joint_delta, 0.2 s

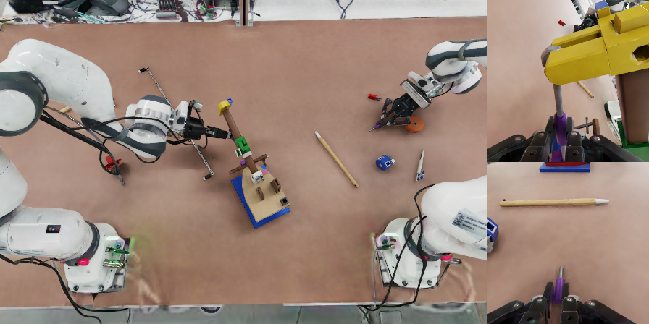R joints -37 41 20 -112 21 109 -152, 440 -526 17, -41 67 -61, 86 52 0, 11. L joints -2 27 -34 -135 -108 133 102, 350 57 113, -5 -94 -35, -48 -29 83, 13. Camera -85 18 1042, 34 0 -94, -1 -100 -1

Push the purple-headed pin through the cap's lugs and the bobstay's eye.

R499496501500502496499489 L500500500500500500500487
